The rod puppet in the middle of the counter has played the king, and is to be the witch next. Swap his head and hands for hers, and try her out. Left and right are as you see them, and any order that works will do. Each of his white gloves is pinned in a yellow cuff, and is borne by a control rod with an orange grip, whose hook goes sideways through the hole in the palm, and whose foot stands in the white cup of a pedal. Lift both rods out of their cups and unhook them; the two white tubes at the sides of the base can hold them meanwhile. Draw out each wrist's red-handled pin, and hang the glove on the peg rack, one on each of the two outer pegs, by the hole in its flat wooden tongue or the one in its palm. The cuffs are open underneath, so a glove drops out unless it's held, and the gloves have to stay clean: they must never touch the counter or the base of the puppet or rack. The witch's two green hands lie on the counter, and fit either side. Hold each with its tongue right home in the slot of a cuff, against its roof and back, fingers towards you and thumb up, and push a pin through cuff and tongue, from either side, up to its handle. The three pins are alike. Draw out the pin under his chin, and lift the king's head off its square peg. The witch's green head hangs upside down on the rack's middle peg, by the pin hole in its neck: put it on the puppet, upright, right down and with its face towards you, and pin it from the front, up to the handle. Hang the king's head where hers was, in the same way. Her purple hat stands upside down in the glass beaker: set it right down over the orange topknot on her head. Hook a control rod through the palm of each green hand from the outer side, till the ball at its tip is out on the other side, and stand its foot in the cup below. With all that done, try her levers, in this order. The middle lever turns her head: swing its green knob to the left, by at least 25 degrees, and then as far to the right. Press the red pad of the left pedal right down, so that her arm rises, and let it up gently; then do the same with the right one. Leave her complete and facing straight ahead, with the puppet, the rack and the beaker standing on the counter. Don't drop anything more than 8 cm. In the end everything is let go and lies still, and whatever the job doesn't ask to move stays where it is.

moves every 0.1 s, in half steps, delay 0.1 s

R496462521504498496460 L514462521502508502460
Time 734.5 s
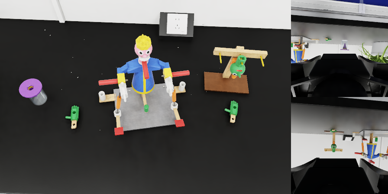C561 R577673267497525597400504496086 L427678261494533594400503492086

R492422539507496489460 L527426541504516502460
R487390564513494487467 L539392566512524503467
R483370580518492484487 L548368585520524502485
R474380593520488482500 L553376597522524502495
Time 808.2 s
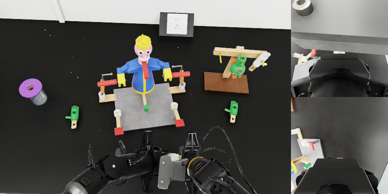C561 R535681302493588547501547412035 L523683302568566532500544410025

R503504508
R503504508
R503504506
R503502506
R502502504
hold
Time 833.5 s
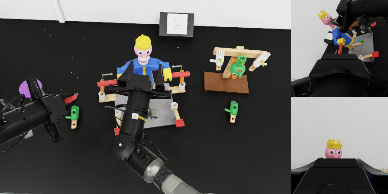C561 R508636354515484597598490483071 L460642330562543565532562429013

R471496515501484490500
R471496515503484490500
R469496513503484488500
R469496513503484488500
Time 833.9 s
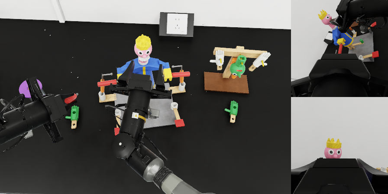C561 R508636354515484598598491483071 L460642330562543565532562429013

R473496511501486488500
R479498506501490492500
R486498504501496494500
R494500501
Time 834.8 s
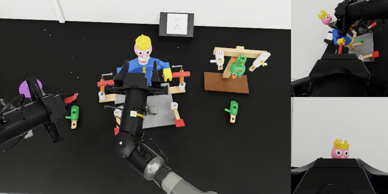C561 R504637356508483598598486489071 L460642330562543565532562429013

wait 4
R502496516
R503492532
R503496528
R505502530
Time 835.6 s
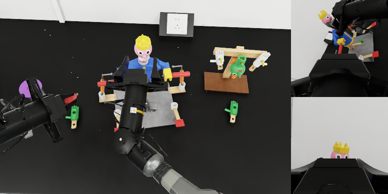C561 R504634358509481598598486489071 L460642330562543565532562429013

R503506530
R501504530
R500506520
R500504516
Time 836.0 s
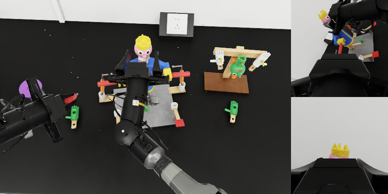C561 R505634363509481598598486488071 L460642330562543565532562429013

R498502516
R498502518
R498502520
R498502520
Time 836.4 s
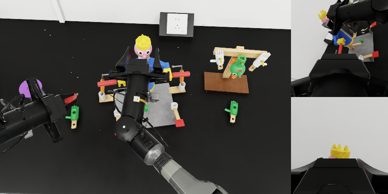C561 R505634366509481598598485488071 L460642330562543565532562429013

R498502516496496500500
R497502508496494500500
R496502504496494502500
R494502503
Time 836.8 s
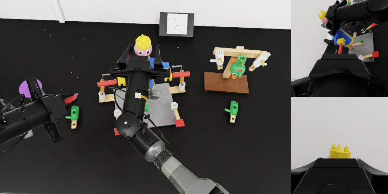C561 R506634368509482598598485488071 L460642330562543565532562429013

R494500501
R496500500
hold
hold
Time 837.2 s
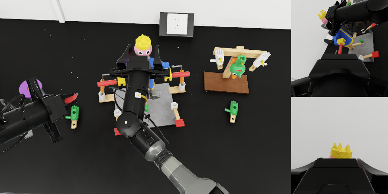C561 R505635368507483598598485490071 L460642330562543565532562429013

hold
hold
hold
hold
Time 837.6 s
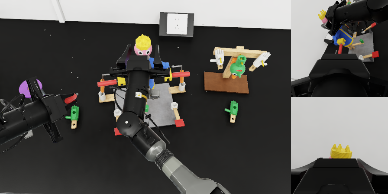C561 R505635368507483598599486490071 L460642330562543565532562429013

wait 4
R500500500500500500460
R500500500500500500460
R498500500500500500460
R500500500500500500460
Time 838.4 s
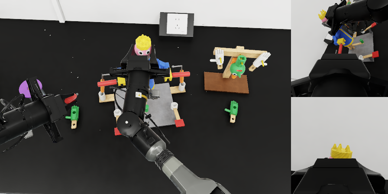C561 R505635368507483598599486490049 L460642330562543565532562429013

R500500500500500500460
R498500500500500500460
R500488500
R500476498
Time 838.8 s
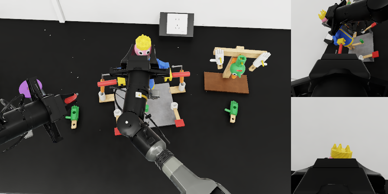C561 R505635368507483598599486490049 L460642330562543565532562429013

R500466498
R500456498
R500452496
R498454498
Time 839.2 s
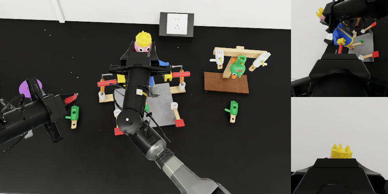C561 R506630368508484598599487490049 L460642330562543565532562429013

R487460489500500484490
R474466483498498468490
R463478476497498456490
R457482471501498452490
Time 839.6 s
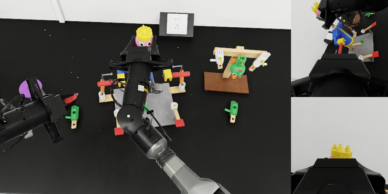C561 R506625368509484598597478488049 L460642330562543565532562429013

R454484467502498449490
R454488465504500449490
R458490466506500447490
R460490466508502447490
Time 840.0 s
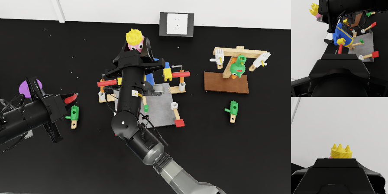C561 R500625363503484599588454490049 L460642330562543565532562429013

R468488467510504447490
R470488467510504447490
R472488465510504447490
R474488465512504448490
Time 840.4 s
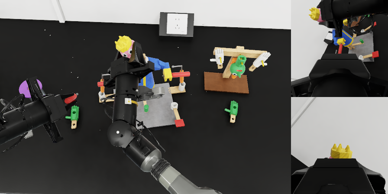C561 R495626359497482598572431489049 L460642330562543565532562429013

R474488465512506448490
R476490464514506448490
R478492464514506448490
R480492462515506450490
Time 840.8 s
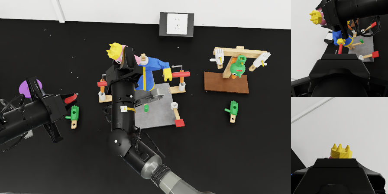C561 R491626355491479597550414486049 L460642330562543565532562429013

R482494464515506454490
R486492467516506458490
R491490471514506466490
R498488480512506479490
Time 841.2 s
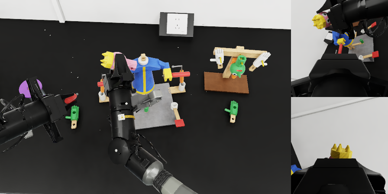C561 R488628351484478596527405483049 L460642330562543565532562429013

R498488480512506483490
R498490480512506481490
R496492478513506476490
R495494476513508476490
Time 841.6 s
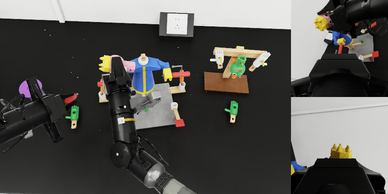C561 R487628349481478596516403481049 L460642330562543565532562429013

R500490480512508485490
R502486486509506493490
R507482489510506499490
R509482491510506499490
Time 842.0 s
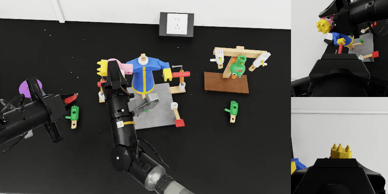C561 R485629347478478595507402479049 L460642330562543565532562429013

R509484491508508499490
R509486493508508501490
R507488493506506501490
R506492495
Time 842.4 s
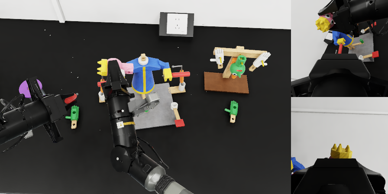C561 R486628347480476595506403476049 L460642330562543565532562429013

R502496498
hold
R493506491504500485490
R488514481507500469490
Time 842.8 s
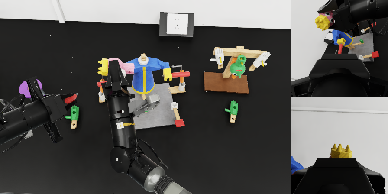C561 R486627346481474595505403475049 L460642330562543565532562429013

R485522473509500457490
R481524472511500453490
R483526470511498453490
R485526470511498453490
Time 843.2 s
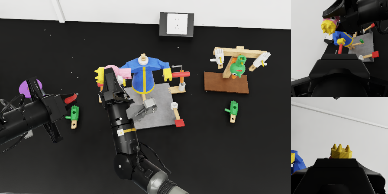C561 R484630342474475593484406470049 L460642330562543565532562429013

R487530471511498453490
R487534471513498454490
R487540471511498455490
R487544471511498455490
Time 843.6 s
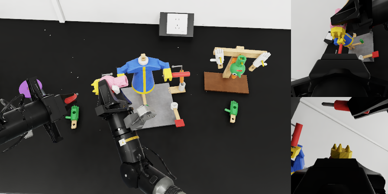C561 R482635337464477591460416463049 L460642330562543565532562429013

R491546471511496455490
R493548471511496457490
R495552472511496457490
R499556476511498457490
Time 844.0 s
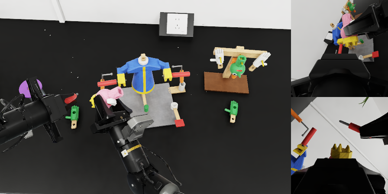C561 R479642331454482587441433455049 L460642330562543565532562429013

R501560474509496457490
R503562473510496459490
R505566475510496459490
R508570477510496459490
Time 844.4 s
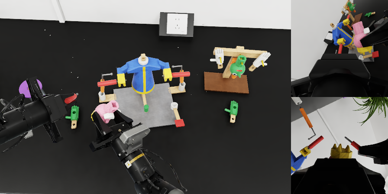C561 R477652323444490582428457445049 L460642330562543565532562429013

R510574477510494461490
R512576479510494461490
R516580480508496461490
R518584484508496463490
